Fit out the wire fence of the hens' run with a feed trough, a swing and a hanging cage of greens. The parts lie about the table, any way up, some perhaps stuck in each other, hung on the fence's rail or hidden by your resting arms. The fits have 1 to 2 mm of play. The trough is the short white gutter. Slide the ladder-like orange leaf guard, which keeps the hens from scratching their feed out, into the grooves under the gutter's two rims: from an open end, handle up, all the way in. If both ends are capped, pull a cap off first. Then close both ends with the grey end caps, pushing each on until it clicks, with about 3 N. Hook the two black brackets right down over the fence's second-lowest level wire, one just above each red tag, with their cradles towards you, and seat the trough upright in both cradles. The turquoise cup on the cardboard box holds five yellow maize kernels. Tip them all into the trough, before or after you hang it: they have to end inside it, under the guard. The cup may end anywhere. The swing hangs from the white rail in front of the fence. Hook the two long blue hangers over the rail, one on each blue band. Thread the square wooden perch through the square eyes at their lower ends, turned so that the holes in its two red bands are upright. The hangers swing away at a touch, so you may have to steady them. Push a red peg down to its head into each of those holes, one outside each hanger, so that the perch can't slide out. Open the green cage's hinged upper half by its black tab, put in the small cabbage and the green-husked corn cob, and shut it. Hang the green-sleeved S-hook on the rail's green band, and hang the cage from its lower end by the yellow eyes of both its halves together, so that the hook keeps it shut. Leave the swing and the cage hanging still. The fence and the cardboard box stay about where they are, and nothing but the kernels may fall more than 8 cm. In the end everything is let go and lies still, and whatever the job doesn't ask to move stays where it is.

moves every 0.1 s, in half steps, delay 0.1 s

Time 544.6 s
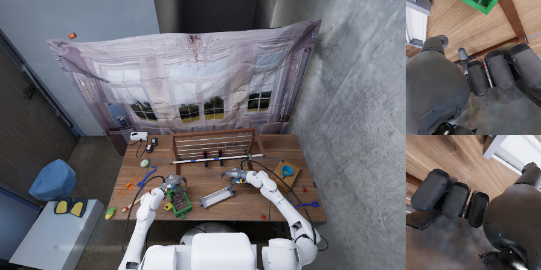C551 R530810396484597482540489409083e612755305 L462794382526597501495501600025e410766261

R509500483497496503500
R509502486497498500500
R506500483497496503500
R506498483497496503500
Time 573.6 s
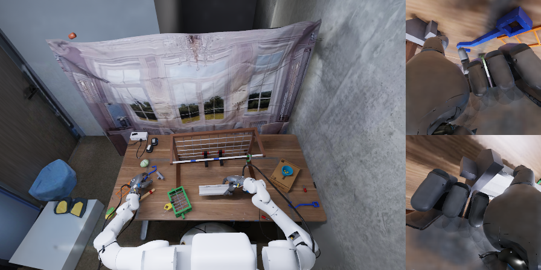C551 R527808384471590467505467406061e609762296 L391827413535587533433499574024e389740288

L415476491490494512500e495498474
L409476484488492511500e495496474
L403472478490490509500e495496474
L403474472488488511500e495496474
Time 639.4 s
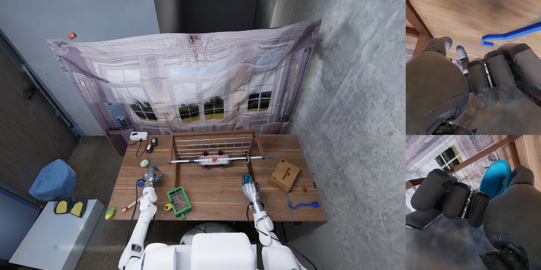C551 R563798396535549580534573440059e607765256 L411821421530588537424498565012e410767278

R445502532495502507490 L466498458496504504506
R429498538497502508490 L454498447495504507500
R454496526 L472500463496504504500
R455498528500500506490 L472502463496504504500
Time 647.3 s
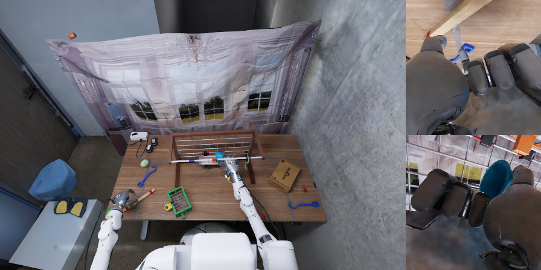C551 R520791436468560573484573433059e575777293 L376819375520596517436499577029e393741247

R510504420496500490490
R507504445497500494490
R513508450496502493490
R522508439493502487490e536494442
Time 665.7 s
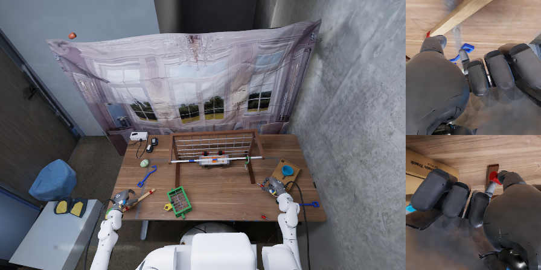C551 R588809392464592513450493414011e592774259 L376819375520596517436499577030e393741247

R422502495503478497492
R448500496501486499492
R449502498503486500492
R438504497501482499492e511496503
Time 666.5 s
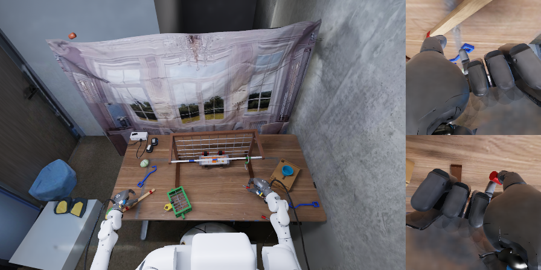C551 R564811390463593507472496404011e593774260 L376819375520596517436499577030e393741247

R424506497503478497492
R448504499501486499492
R448504499501486499492
R438508500503482497492
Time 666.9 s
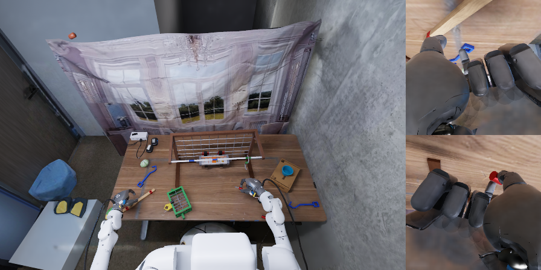C551 R552813390464593504483497401010e593774263 L376819375520596517436499577030e393741247

R425508498504478499492
R449506501503486500492
R452508501501486499492
R439512502501482499492
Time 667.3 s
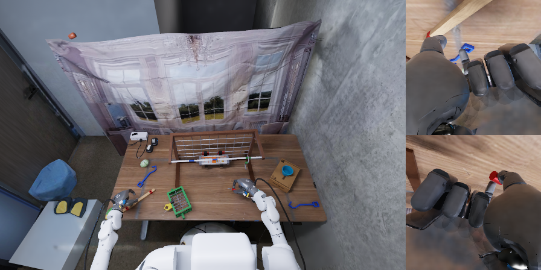C551 R540815389464593501495499400010e592775266 L376819375520596517436499577030e393741247

R425512498503480500492
R449508501503486500492
R449508501501486499492e504500528
R439514502503482497492e503500535
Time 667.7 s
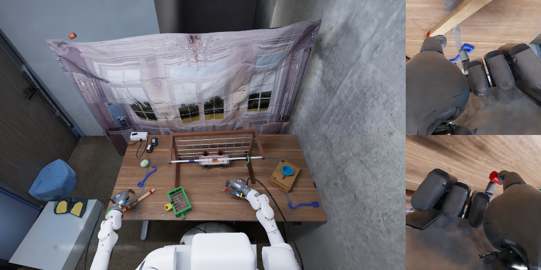C551 R529817388465594497506500400010e591775271 L376819375520596517436499577030e393741247

R425516498504480499492
R448510499501486499492
R449510501501486499492
R439516502504482499492
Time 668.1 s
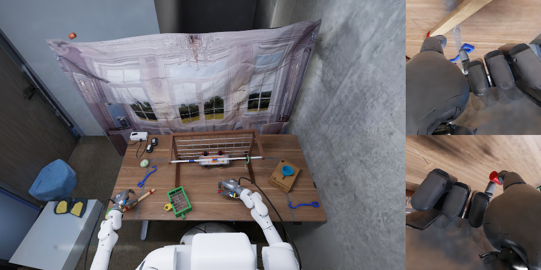C551 R517821387467594495518501402010e591776277 L376819375520596517436499577030e393741247

R429518500503480500492
R449512501501486499492
R459510503501490499492
R462510503503490500492
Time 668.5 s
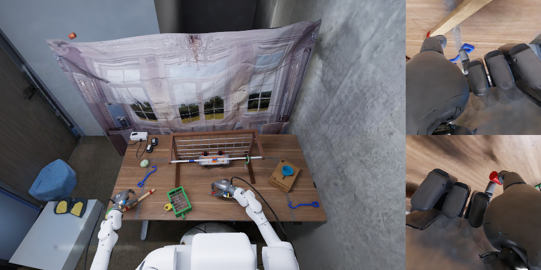C551 R507824387469595492528501404010e588776283 L376819375520596517436499577030e393741247

R463510501503490500492
R472508502501492499492
R476504503500494500492
R480502502501494501492
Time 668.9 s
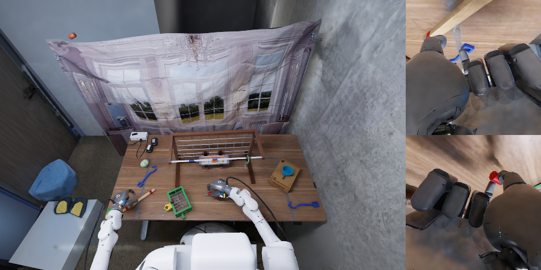C551 R500827386470595491534502406010e586777286 L376819375520596517436499577030e393741247

R483502502
R483504502501496499492
R484502504
R484500504501496501492
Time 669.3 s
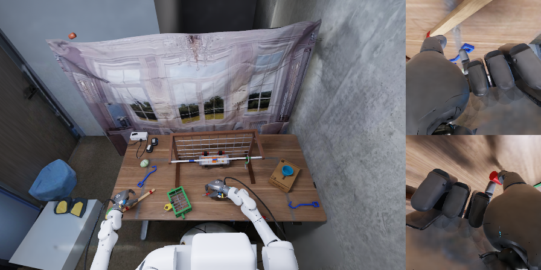C551 R497828386470595491537502407010e585777288 L376819375520596517436499577030e393741247

R489500502
R494500503
R497496503
R497496503
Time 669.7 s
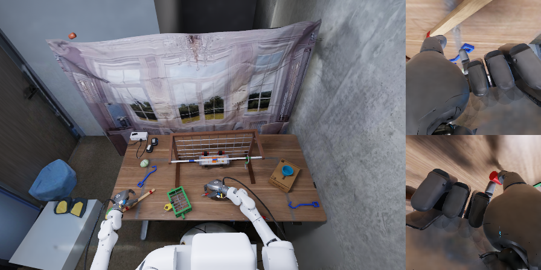C551 R496828386470595490538503408010e584777289 L376819375520596517436499577030e393741247

R497496503
R497496503
R499496501
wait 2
R499508501
R499518501
R501524499
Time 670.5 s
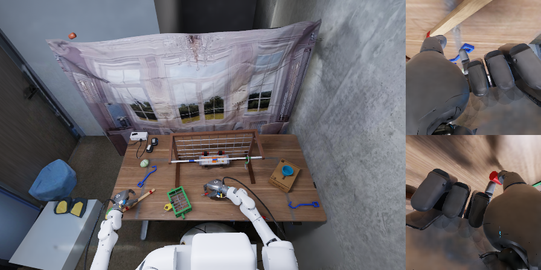C551 R495829387469595491538503408010e584777290 L376819375520596517436499577030e393741247

R501522499
R501518499
R500518500500498497492
R500518500
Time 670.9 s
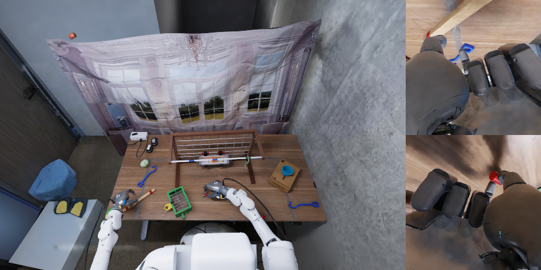C551 R495833386470595491538503408010e583777290 L376819375520596517436499577030e393741247

R501516501
R503512500
R501506499
hold
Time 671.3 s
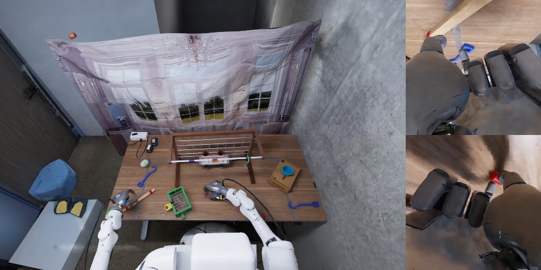C551 R495835387470595491539503408010e583776291 L376819375520596517436499577030e393741247

R501504499500500500521
R501504499500500500521
R501504499500500500514
hold
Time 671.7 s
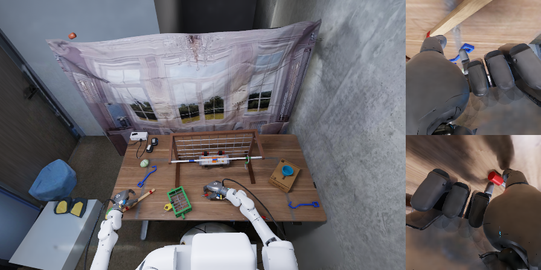C551 R495835387470595491539503408025e583776291 L376819375520596517436499577030e393741247

hold
hold
hold
hold
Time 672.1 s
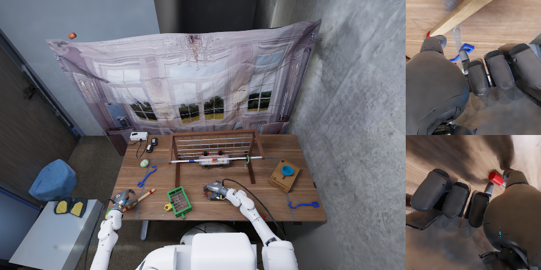C551 R495835387470595491539503408026e584776291 L376819375520596517436499577030e393741247

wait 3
R511478500
R521454502
R537442507501502499500
R544444506
R559462502502504493500
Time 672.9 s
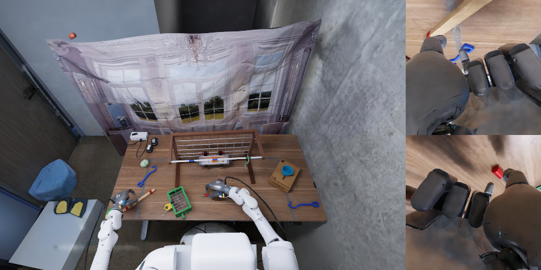C551 R500828386471595490539503408026e587776289 L376819375520596517436499577030e393741247

R571478500503504489500
R575486496503504486500
R548490496502504493500
R547490498502504493500
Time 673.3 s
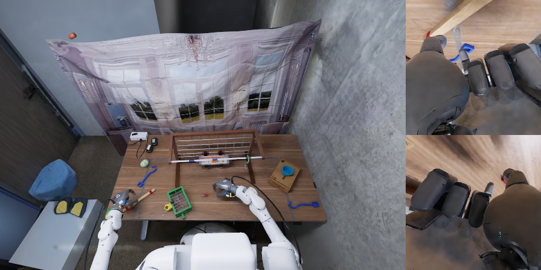C551 R513824386478597492537501407026e594774286 L376819375520596517436499577030e393741247

R561492495502504490500
R575490496503506486500
R550492498503504492500
R548494496502502493500e533484489
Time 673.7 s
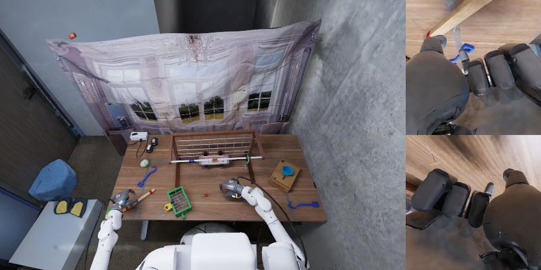C551 R525823385485599494535500406026e599771282 L376819375520596517436499577030e393741247

R563494494502504490500e539478486
R577492497503506486500
R548494496502504490500
R548496496502504490500
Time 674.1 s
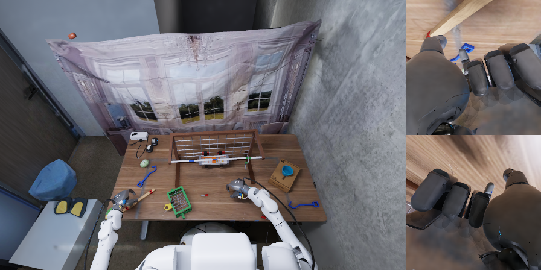C551 R537822384492600496533499405026e606768279 L376819375520596517436499577030e393741247

R561496495503504489500
R577496495503504486500
R551496496503502492500
R550496498503504492500
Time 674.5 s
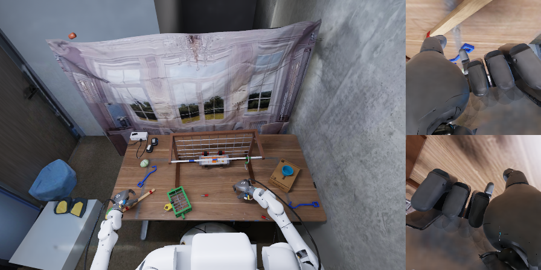C551 R548822383500600498530498405026e611764275 L376819375520596517436499577030e393741247

R561496495502504490500
R575498493502504487500
R550498495502504490500
R548498496502504490500
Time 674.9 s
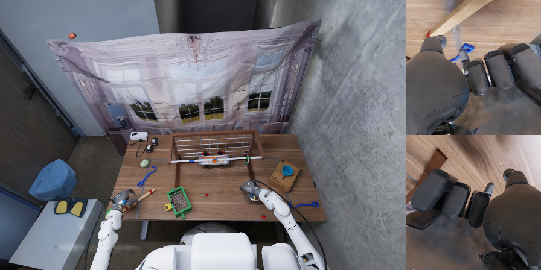C551 R560822382507600499528497404026e615761272 L376819375520596517436499577030e393741247

R561496495503504489500
R577498495503504486500
R550498495502502490500
R550498495502504490500
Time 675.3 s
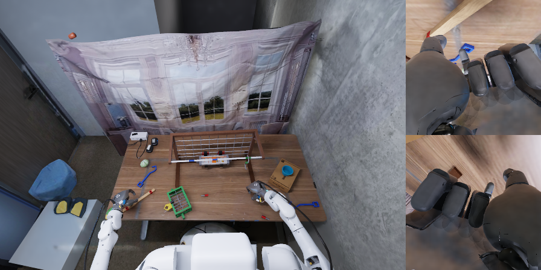C551 R572821381515599501525497403026e618757269 L376819375520596517436499577030e393741247

R563500494503504489500
R574500495503504486500
R551500496500504492500e517478489
R551500496500504492500e516478488
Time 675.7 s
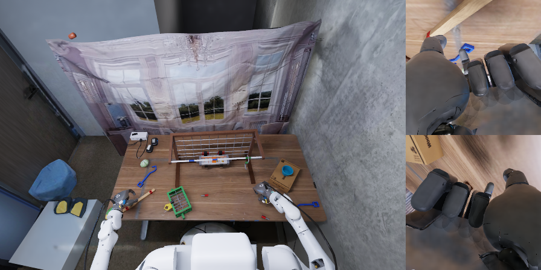C551 R583822380523597502523496403026e621754265 L376819375520596517436499577030e393741247

R565500494503504489500
R577502492503506486500
R551500494502504490500
R550500495502504490500
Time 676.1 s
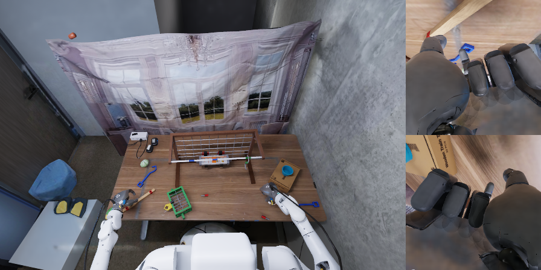C551 R595822379530595503520496402026e623750263 L376819375520596517436499577030e393741247

R563500494503504489500
R577500492502506487500
R553500495500504492500
R551498496502504490500
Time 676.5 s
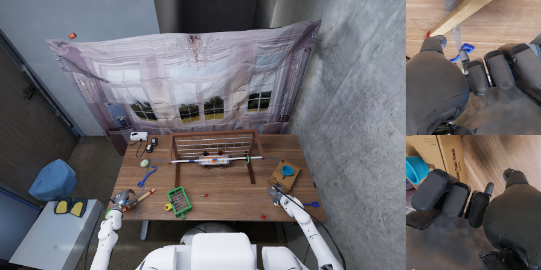C551 R607822378538593503517496402026e624747260 L376819375520596517436499577030e393741247

R563498494502504487500
R577500492502504487500
R551500496503504492500
R553500495502504490500
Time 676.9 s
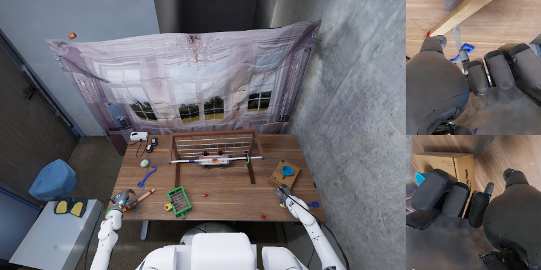C551 R619822377545589504515497401026e625745258 L376819375520596517436499577030e393741247

R563498494503504489500
R577498492502506487500
R551500494500504492500
R550498495502504490500
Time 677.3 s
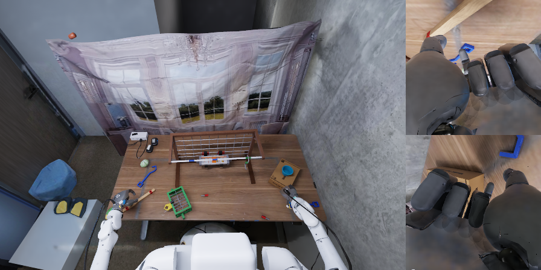C551 R630822376552585504512497401026e626743256 L376819375520596517436499577030e393741247

R561498495503504489500
R575498493502506487500
R553498495502504490500
R551496496503504492500
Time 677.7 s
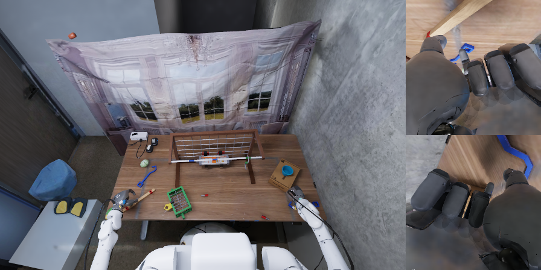C551 R642822375558581504510498401026e627742255 L376819375520596517436499577030e393741247

R564498496503504489500
R575498493502506487500
R550498495500504492500
R541496497502504493500
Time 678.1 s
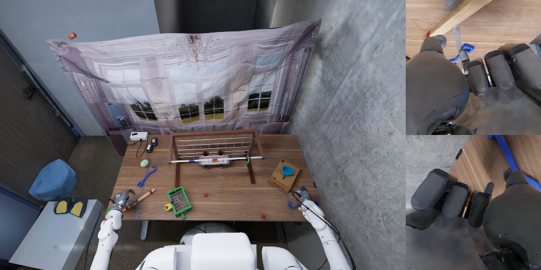C551 R654822374564576503507498400026e627741255 L376819375520596517436499577030e393741247

R540496499503504492500
R540498496502504493500
R530500497
R526498498502502496500
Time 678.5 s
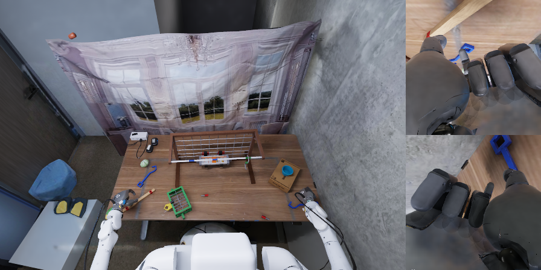C551 R661822373568573503506499400026e627741255 L376819375520596517436499577030e393741247

R521496499
R516498499
R517498498500502497500
R517498501
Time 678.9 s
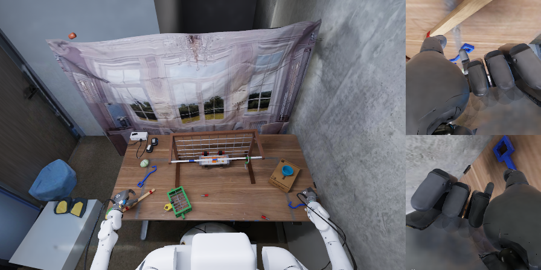C551 R664822373569572503505499400026e627740255 L376819375520596517436499577030e393741247

R517498501502502496500
R511498500
hold
hold
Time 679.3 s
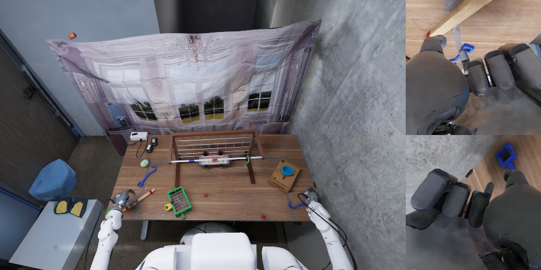C551 R667822373571570503504500400026e627740255 L376819375520596517436499577030e393741247

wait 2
R503528500
R503558500
R499556496
R504538499
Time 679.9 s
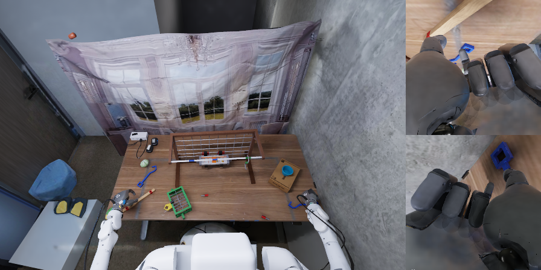C551 R668828372571570503504500400026e627742257 L376819375520596517436499577030e393741247

R515528505
R518524502
R515516502
R513508505
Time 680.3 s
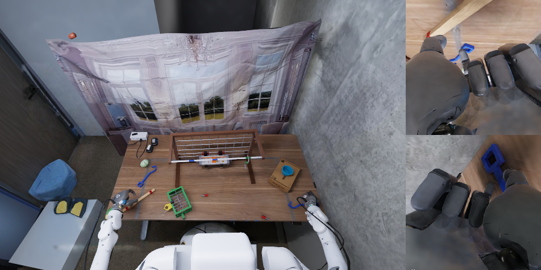C551 R670834372571570503504500400026e626745259 L376819375520596517436499577030e393741247

R507504505
R503506503501500501484
R501506504501500501484
R500504503500500500483
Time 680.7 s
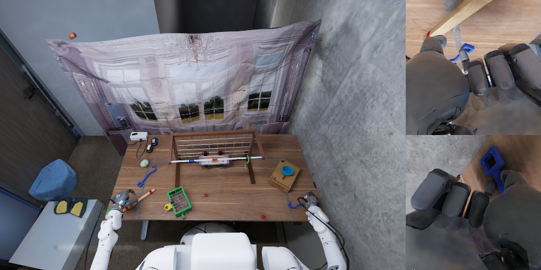C551 R672836372571571503504500400015e626745260 L376819375520596517436499577030e393741247

R500500503500500500489
R499500501500500500495
R499500501500500500495
R499500501500500500495
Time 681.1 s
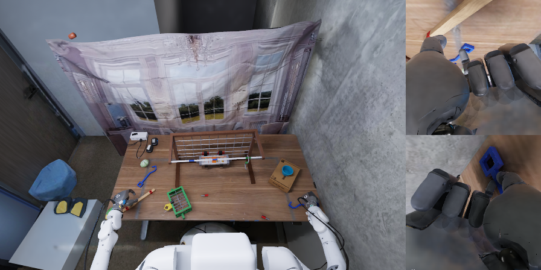C551 R672836372571571503504500400007e626745260 L376819375520596517436499577030e393741247

R499472501
R500446500
R503426503
R501426501
R501454501
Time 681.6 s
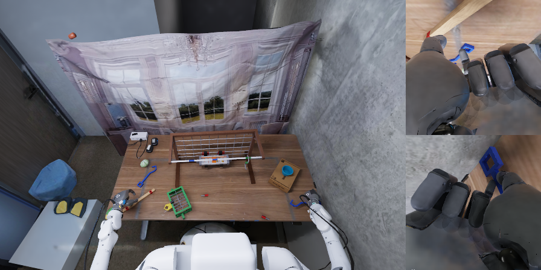C551 R671826372570571502504500400007e627742258 L376819375520596517436499577030e393741247

R501482501
hold
hold
hold
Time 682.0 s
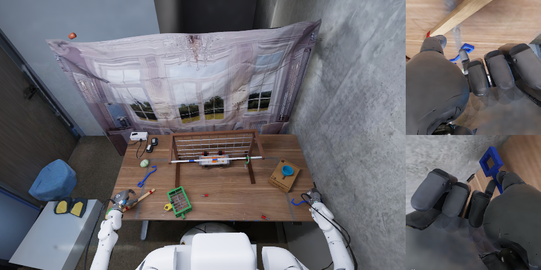C551 R672822373571571503504500400007e628740256 L376819375520596517436499577030e393741247

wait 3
R472490502500500508495
R443484506501500516495
R430476513501500518495
R453484508500500511495
R454482509500498511495
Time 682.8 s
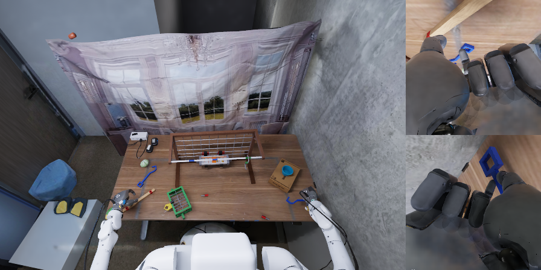C551 R661820373563577502503500400007e628740255 L376819375520596517436499577030e393741247

R440482506499500517495
R432476511501500518495
R454482509502500511495
R454482512502498511495
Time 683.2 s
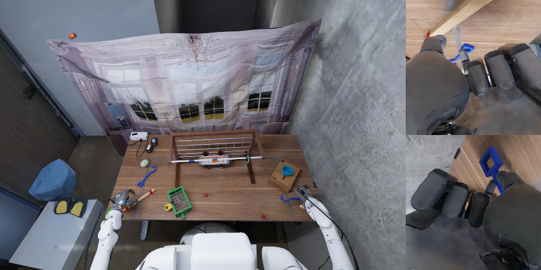C551 R650817374554584501503499400007e628740255 L376819375520596517436499577030e393741247

R440480509499500517495
R430476513501500518495
R454480512502500511495
R454482512501500513495
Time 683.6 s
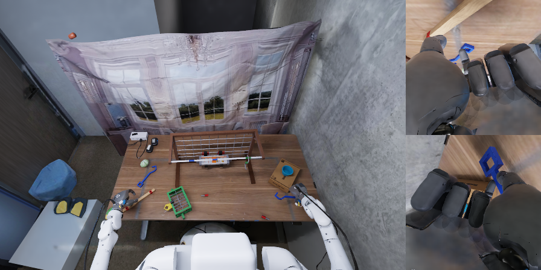C551 R638814376545589501504499400007e627741255 L376819375520596517436499577030e393741247

R442480510501500518495
R429476514502500520495
R453484511501500513495
R453484511501500513495
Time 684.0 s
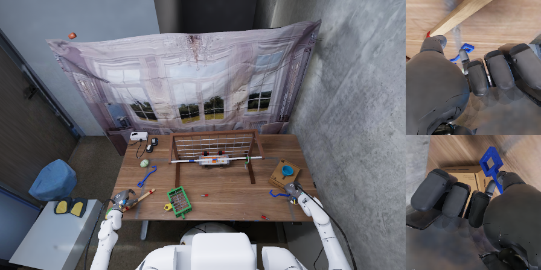C551 R627810377534594501503499400007e626742255 L376819375520596517436499577030e393741247

R440482509501500516495
R427478513501498518495
R450484511501500513495
R453484511501500513495
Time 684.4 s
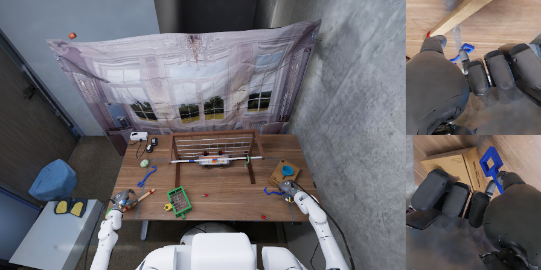C551 R615807378523597500504499400007e626744257 L376819375520596517436499577030e393741247

R439482510499500517495
R429478511501500518495
R451484509501500513495
R451486509501500513495
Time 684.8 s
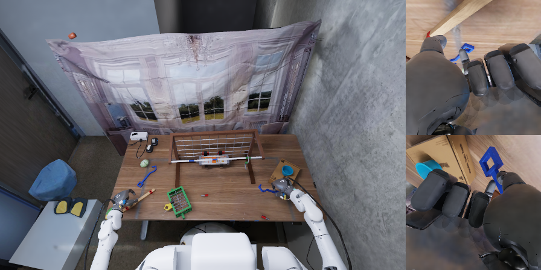C551 R604804380513599500504499400007e625746258 L376819375520596517436499577030e393741247

R440482512499500517495
R426478511499498520495
R450484511501500513495
R451484509501500513495
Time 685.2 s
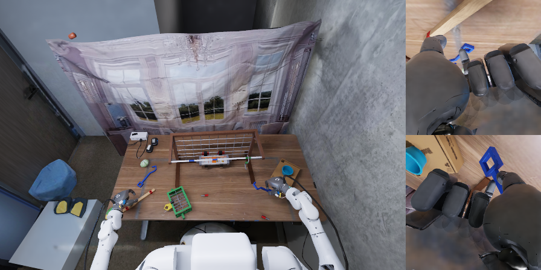C551 R593800381501600499504499400007e624749260 L376819375520596517436499577030e393741247

R437482509499500517495
R426478511501500518495
R449484509501500513495
R449484509499500514495e497506511
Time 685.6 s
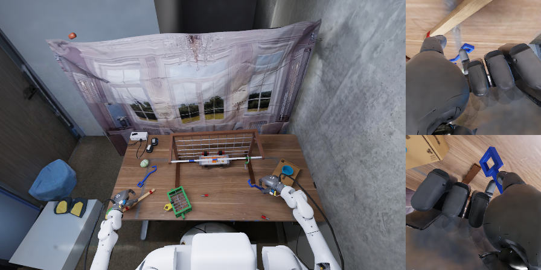C551 R581797382491600499504499400007e622751263 L376819375520596517436499577030e393741247

R439482510501500518495e495508515
R429478511501498518495
R450486508501500513495
R449484509501500513495
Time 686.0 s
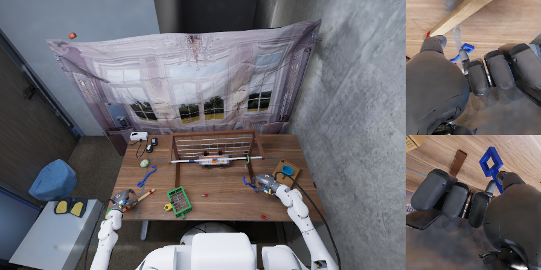C551 R570794384479598498504499400007e621754265 L376819375520596517436499577030e393741247

R437482509499500517495
R425478510501500521495
R447484508501500513495
R447484508501500513495
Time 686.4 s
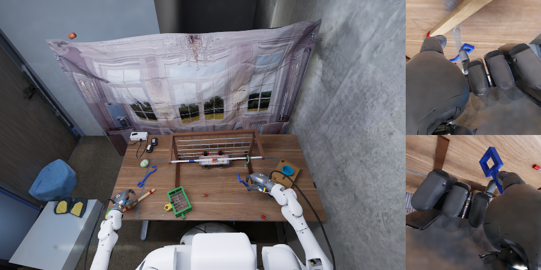C551 R558791385469595498503499400007e618757268 L376819375520596517436499577030e393741247

R439480510501500518495
R426478511501498521495
R449484509499500514495
R447482508499500514495
